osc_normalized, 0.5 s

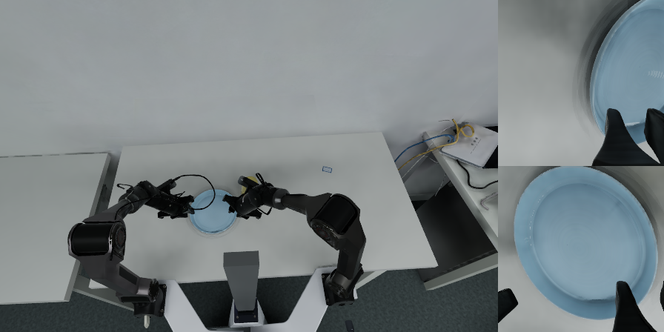R 263 20 72, 17 41 -89, -33 -83 -45, 25. L 272 188 72, 9 -45 -89, 19 -87 46, 25. Camera -160 -26 998, 55 -1 -83, -5 -100 -2

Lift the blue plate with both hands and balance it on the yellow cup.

[-0.003, 0.019, -0.234, -0.014, 0.002, 0.002, 0.66, 0.013, -0.006, -0.209, -0.001, -0.009, -0.002, 0.66]
